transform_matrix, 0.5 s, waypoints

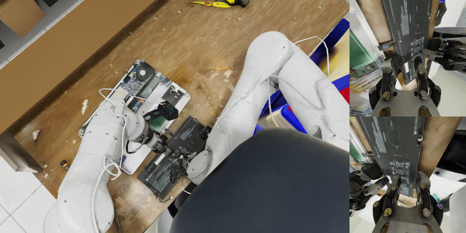R 218 -50 22, 27 2 -96, -96 -10 -27, 38. L 298 -37 27, -54 -19 -82, -84 1 55, 39. Camera 206 14 1002, 15 -15 -98, -70 -71 0
right matrix: 0.105 -0.957 0.271 0.218 -0.994 -0.102 0.023 -0.050 0.006 -0.272 -0.962 0.022; gripper: 0.038
left matrix: 0.099 -0.837 -0.539 0.298 -0.981 0.009 -0.194 -0.037 0.167 0.548 -0.820 0.027; gripper: 0.039

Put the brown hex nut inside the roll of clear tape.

right matrix: 0.105 -0.954 0.279 0.212 -0.995 -0.100 0.032 -0.051 -0.003 -0.281 -0.960 0.023; gripper: 0.050
left matrix: 0.098 -0.830 -0.549 0.302 -0.980 0.016 -0.199 -0.039 0.174 0.558 -0.812 0.028; gripper: 0.036
